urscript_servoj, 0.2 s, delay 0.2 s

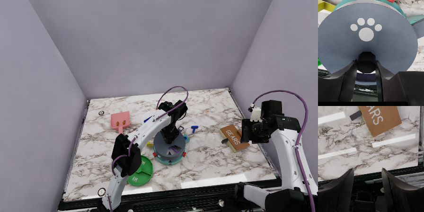R joints -20 66 70 -68 -4 -9, 219 -372 208, 42 -8 -91, -17 -98 1, 48. L joints -46 125 122 -81 -10 -63, 300 -3 137, 19 6 -98, 29 -96 0, 30. Camera -100 73 882, 65 -4 -76, -9 -100 -2
servoj([-0.3495, 1.1585, 1.2279, -1.1950, -0.0642, -0.1514]) # right
rq_move(137) # right
servoj([-0.8062, 2.1890, 2.1266, -1.4138, -0.1760, -1.1014]) # left
rq_move(181) # left

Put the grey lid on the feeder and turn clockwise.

rq_move(136) # right
servoj([-0.8073, 2.1757, 2.0661, -1.3620, -0.1837, -1.1032]) # left
rq_move(214) # left
